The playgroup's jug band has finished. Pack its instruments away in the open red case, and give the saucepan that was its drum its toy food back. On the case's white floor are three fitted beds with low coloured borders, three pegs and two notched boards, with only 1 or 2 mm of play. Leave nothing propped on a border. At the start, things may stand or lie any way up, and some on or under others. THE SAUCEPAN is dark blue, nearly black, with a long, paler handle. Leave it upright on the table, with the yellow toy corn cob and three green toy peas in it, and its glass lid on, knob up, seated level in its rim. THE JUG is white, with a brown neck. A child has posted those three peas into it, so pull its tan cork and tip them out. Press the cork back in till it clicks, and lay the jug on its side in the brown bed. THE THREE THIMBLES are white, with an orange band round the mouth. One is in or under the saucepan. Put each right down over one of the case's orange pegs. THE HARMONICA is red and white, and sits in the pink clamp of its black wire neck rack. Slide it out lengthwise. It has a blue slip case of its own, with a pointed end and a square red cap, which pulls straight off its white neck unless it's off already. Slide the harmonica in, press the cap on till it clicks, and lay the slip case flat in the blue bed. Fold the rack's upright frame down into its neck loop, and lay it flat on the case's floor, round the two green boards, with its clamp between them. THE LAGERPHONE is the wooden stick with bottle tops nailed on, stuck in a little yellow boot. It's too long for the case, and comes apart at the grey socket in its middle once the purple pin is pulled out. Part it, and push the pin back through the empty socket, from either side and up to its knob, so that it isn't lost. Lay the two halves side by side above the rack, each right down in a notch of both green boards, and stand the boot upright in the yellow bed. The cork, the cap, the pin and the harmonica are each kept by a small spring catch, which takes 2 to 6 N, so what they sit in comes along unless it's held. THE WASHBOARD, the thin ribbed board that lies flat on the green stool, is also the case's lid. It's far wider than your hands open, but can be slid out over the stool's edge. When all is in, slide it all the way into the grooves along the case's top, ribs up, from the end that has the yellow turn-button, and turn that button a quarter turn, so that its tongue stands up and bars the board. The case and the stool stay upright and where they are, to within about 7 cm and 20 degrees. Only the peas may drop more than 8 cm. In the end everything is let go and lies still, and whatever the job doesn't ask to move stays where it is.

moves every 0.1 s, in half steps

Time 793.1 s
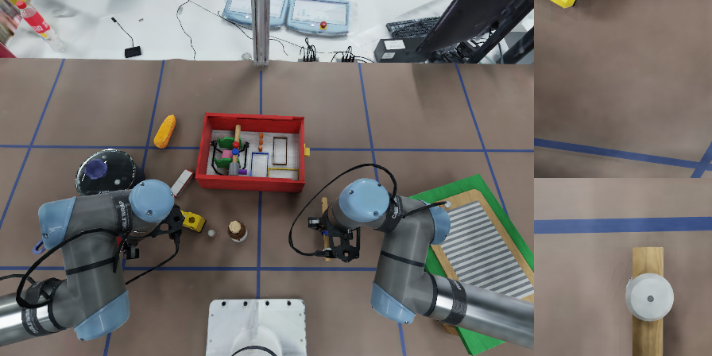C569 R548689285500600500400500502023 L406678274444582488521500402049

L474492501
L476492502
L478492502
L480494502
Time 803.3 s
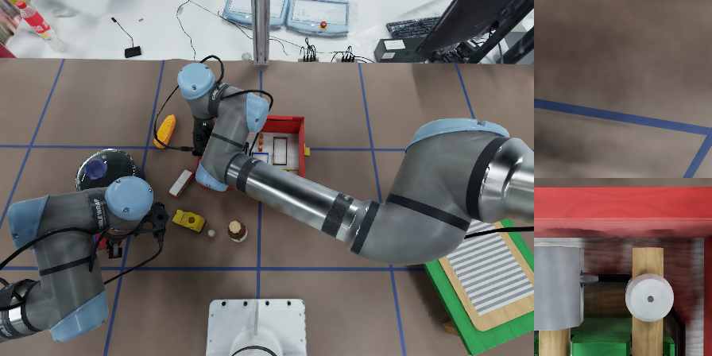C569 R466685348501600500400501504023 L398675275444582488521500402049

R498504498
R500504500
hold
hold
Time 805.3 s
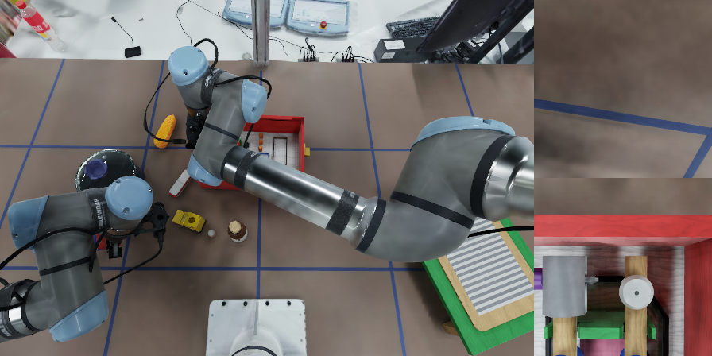C569 R465673347500600500400500504031 L398675275444582488521500402049

R507482505
R507492505
R509498505
R509500505
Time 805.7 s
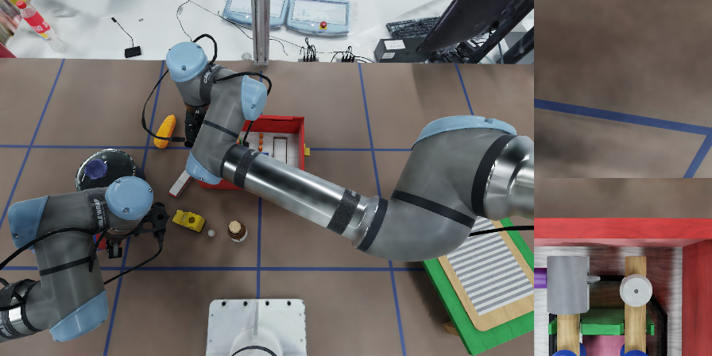C569 R465672347500600500400500504031 L398675275444582488521500402049

R507502505
R507502503
R503502504
hold
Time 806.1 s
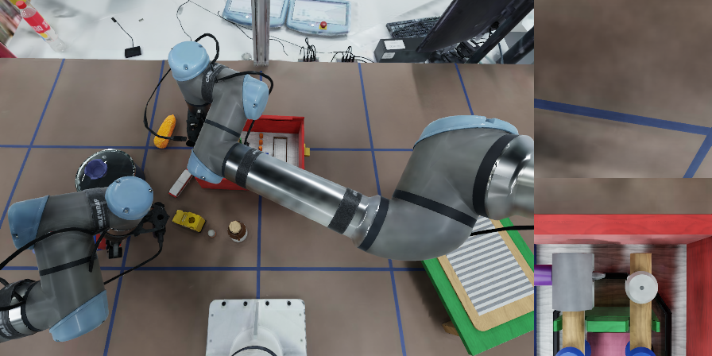C569 R466672348501600500400501504031 L398675275444582488521500402049

hold
hold
hold
hold
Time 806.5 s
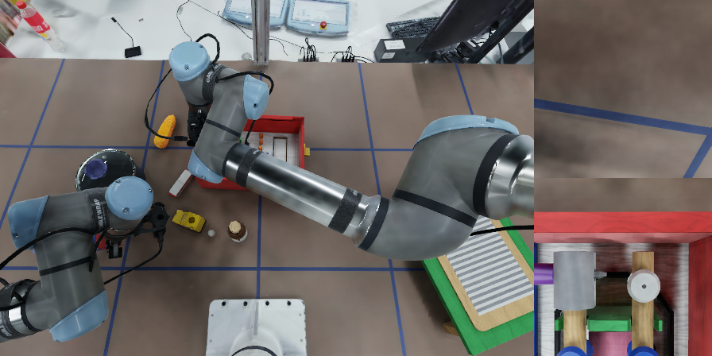C569 R466672348501600500400501504031 L398675275444582488521500402049

R496498499
R496496499
R496496499
R498498498
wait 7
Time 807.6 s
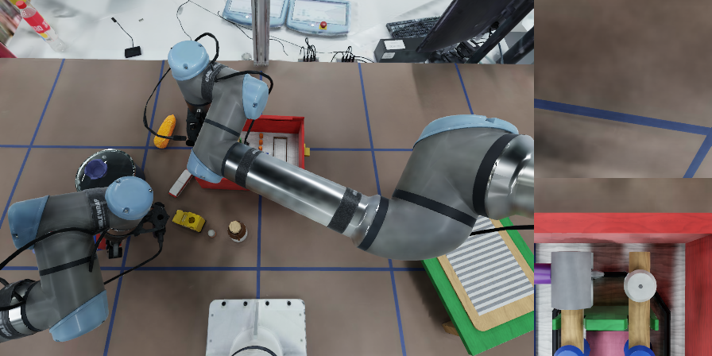C569 R466672348500600500400500504031 L398675275444582488521500402049

R504500501500502502500
R514496512505504505500
R531486525510510510500
R550472540515516518500
R573452554521522525500
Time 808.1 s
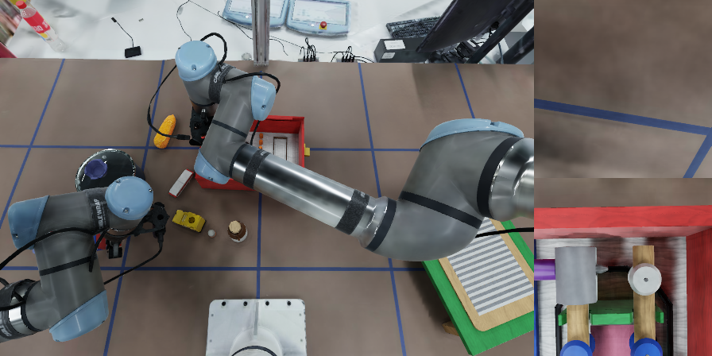C569 R468670350497600503400496507031 L398675275444582488521500402049

R594430560526528532500
R616408557529532537500
R635384549530536543500
R648360535531538547500
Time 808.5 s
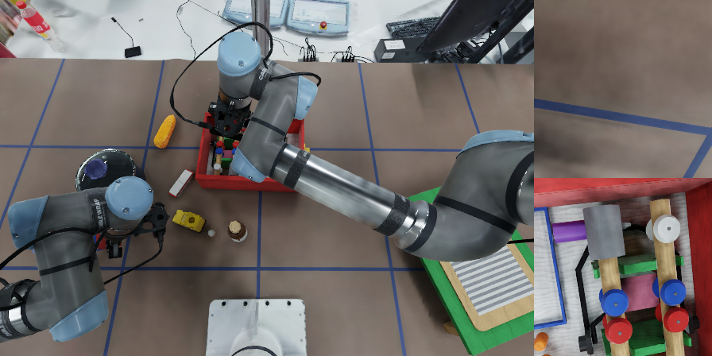C569 R481661356483597516404480518031 L398675275444582488521500402049

R657340517531538551500
R662326498530536552500
R659318480528534552500
R650318465523530549500
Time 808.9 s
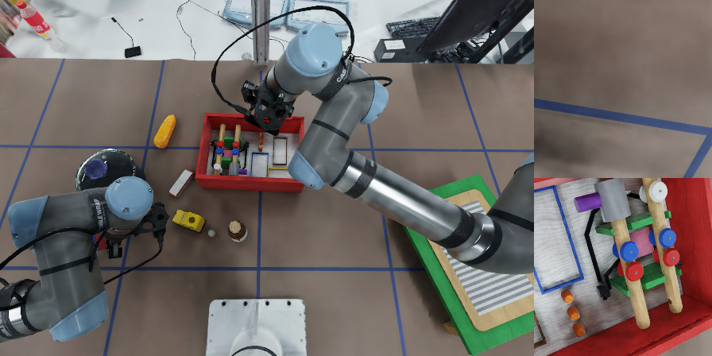C569 R497644357469590529412461527031 L398675275444582488521500402049

R635330458520526545500
R612352456515520538500
R583388465511514528500
R555424476507510517500
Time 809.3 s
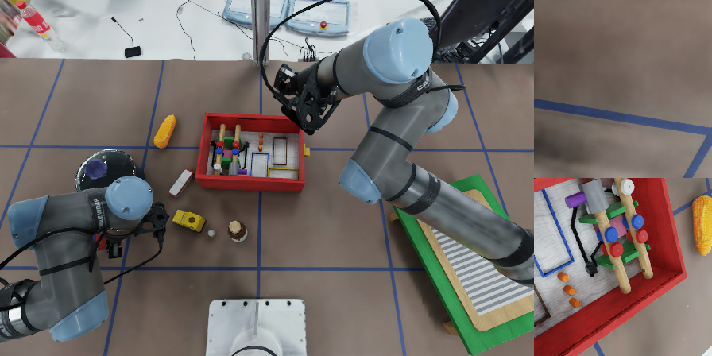C569 R513624352456580540425443532031 L398675275444582488521500402049

R532456486504506509500
R519476495503504506500
R510488500
R506492501
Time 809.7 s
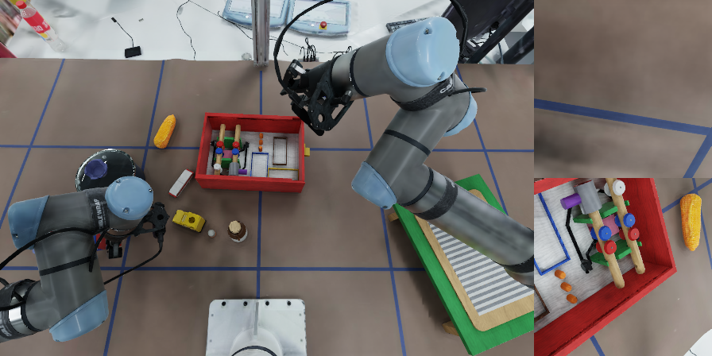C569 R515620350455579542427440533031 L398675275444582488521500402049

R505496503
R503496504
hold
hold
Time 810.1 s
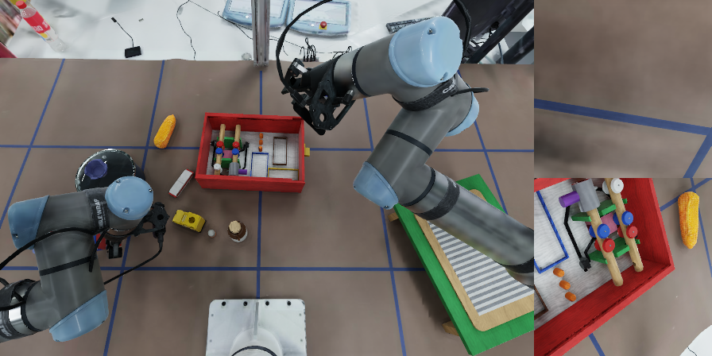C569 R516619350454578543427440533031 L398675275444582488521500402049

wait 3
L509500506500504498490
L537498526499518494490
L579494555500538488490
L630486589503560481490
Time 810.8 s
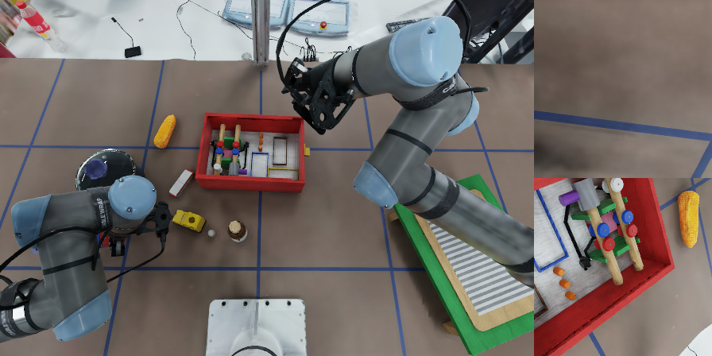C569 R516619351454578543428440533031 L400675276445583490518499402049

L682472618506582477490
L726452641510600474490
L687456613509582480490
L710438621513588481490
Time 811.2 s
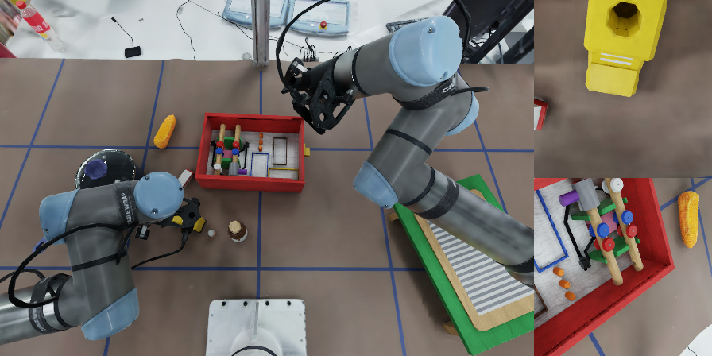C569 R516619351454578543427440533031 L424671292455588511480502402049

L727416622518592485490
L684428595514574487490
L701408600519580491490
L704392596521578494490
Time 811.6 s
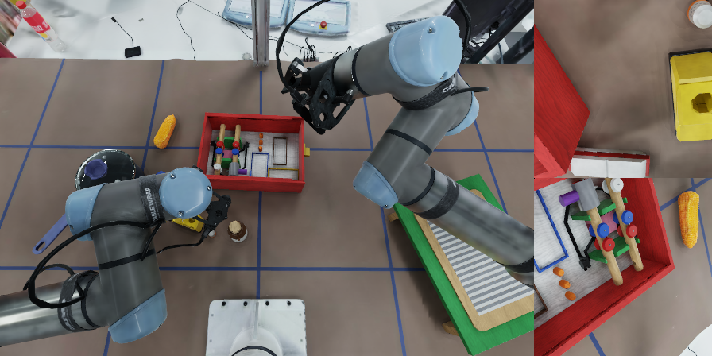C569 R516619351454578543427440533031 L448661305467589531449510415049

L706380593526578495490
L690380584526570497490
L647402563522554498490
L599432541514536500490
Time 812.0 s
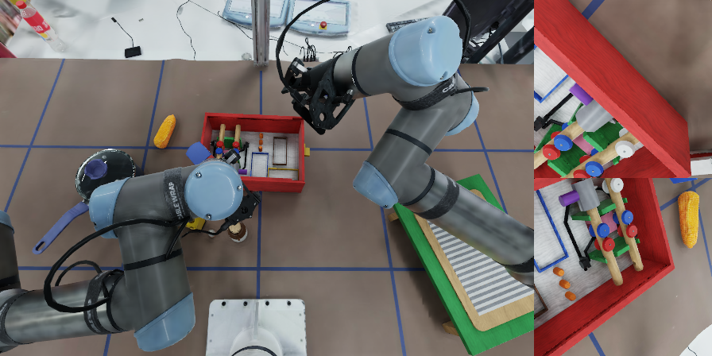C569 R516619351454578543427440533031 L470648315480586547427519435049

L559458522508520501490
L530478511504512499490
L517490505502506500490
L509496503
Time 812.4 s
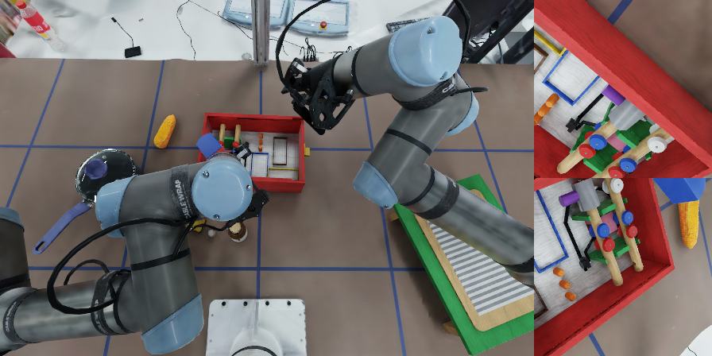C569 R516619351454578543427440533031 L475644317483585550423520440049

L506498501
hold
hold
hold
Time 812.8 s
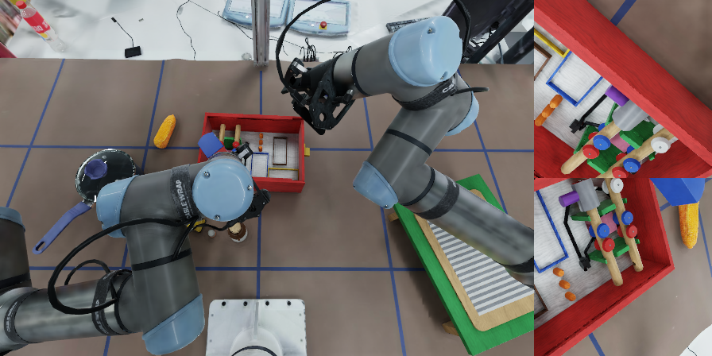C569 R516619351454578543427440533031 L476644317484585551422521441049

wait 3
L498500500500502502490
L501500504501506504490
L506500509504516509490
L511500516505526515490
L518500523508538521490
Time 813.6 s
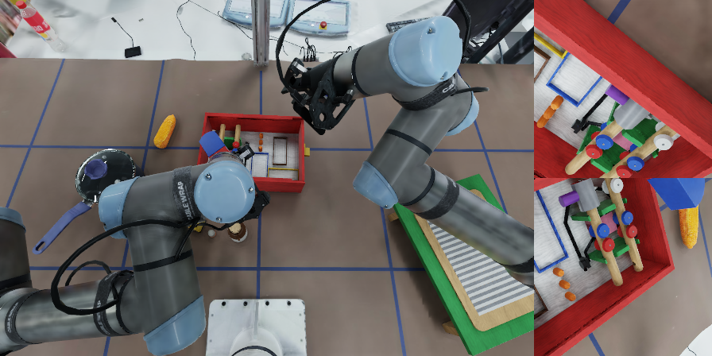C569 R516619351454578543427440533031 L476644318484583553418519445049

L523498528509548529490
L528496534510556535490
L533494537511562541490
L536492540512568547490
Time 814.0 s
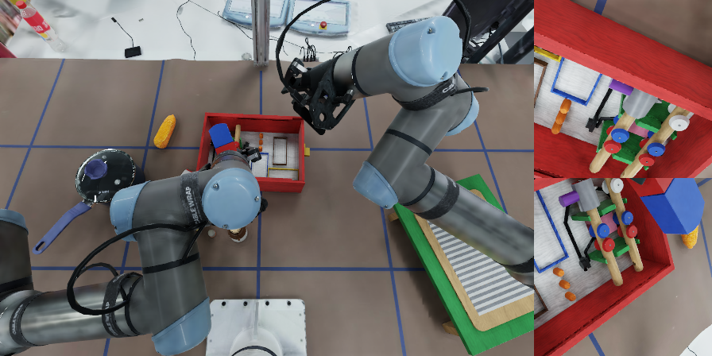C569 R516619351454578543427440533031 L479644321485580558408510462049

L538492540515570552490
L540490542516572556490
L542488539516572558490
L541486537517570560490
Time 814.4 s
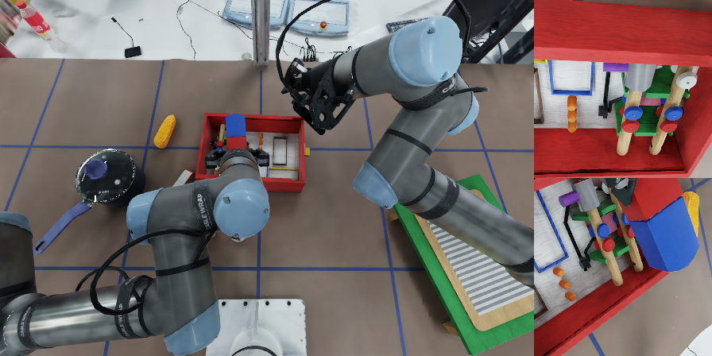C569 R516619351454578543427440533031 L484643327487572568401488494049

L539484536517568562490
L536484532519564562490
L534484529519558560490
L531484525516552556490
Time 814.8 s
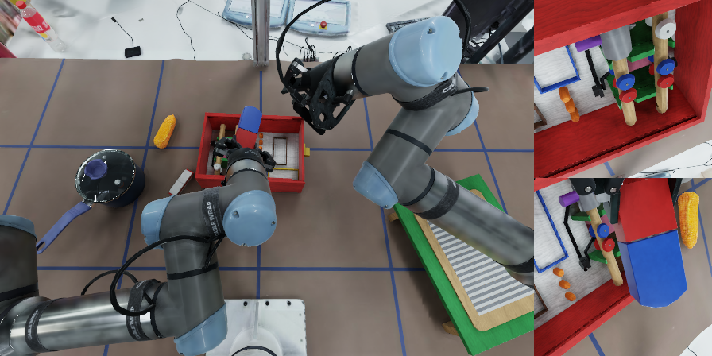C569 R516619351454578543427440533031 L488641330490564576408466516049

L528484519515546552490
L523486516512538545490
L519488513511530537490
L514490510509522527490
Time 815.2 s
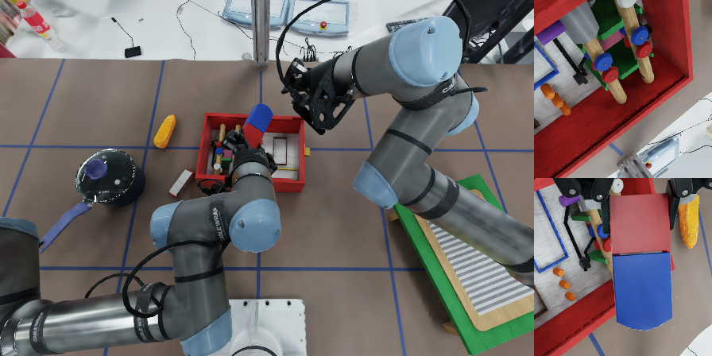C569 R516619351454578543427440533031 L491639333491557582422445531049

L509494506505514517490
L507496503504508509490
L504498501501504506490
hold
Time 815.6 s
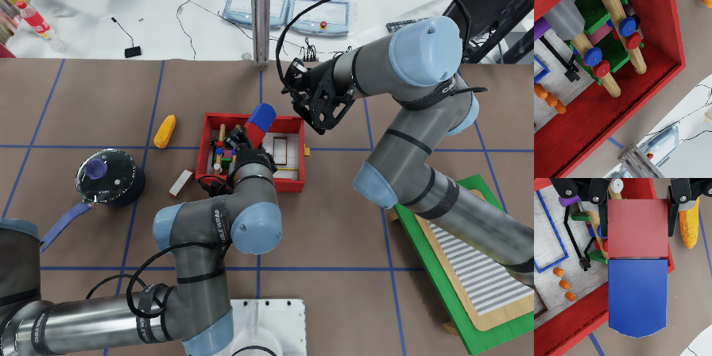C569 R516619351454578543427440533031 L492639333492555583427440533049

hold
hold
hold
hold
hold
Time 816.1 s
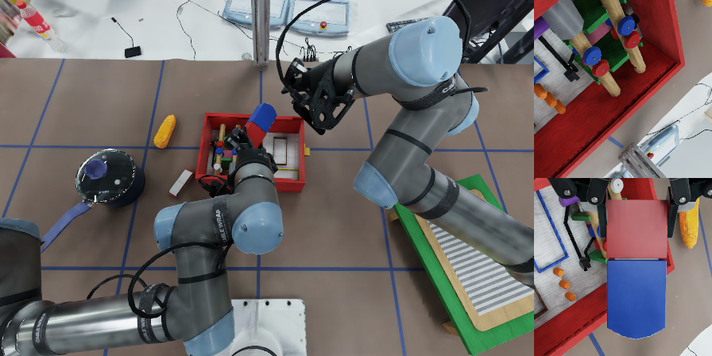C569 R516619351454578543427440533031 L492639333492555583428439533049

R493508495498498500531
R484516491496496501531
R477524486494496503531
R470530481494494503531
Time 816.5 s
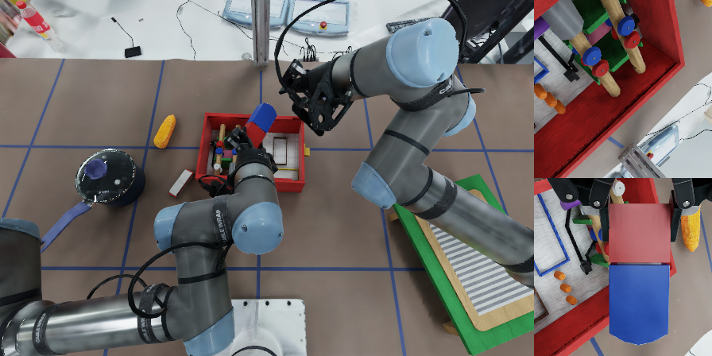C569 R515621350454578541427440533049 L492639333492555583428439533049

R473524485494496503521
R471524485494494503506
R471526483494494503500
R468528481494494503500
